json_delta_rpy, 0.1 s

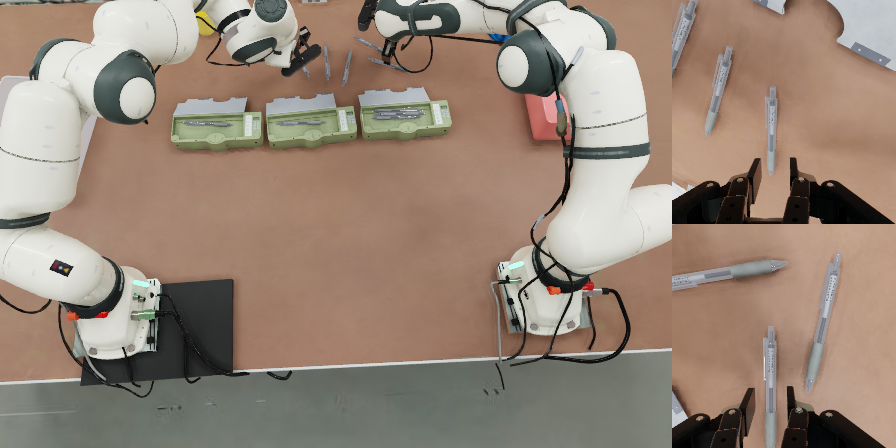R 691 -212 39, 4 2 -100, 92 -38 3, 32. L 693 80 71, 44 -5 -90, -45 85 -27, 30. Camera -247 -3 1105, 35 -2 -94, -5 -100 0

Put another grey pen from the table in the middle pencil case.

{"right": {"position": {"x": 0.5, "y": 0.0, "z": -0.2}, "rotation": {"roll": -0.2, "pitch": 0.0, "yaw": -0.2}}, "left": {"position": {"x": 3.4, "y": -0.2, "z": -4.0}, "rotation": {"roll": 0.6, "pitch": 0.0, "yaw": -0.6}, "grip": 0.34}}
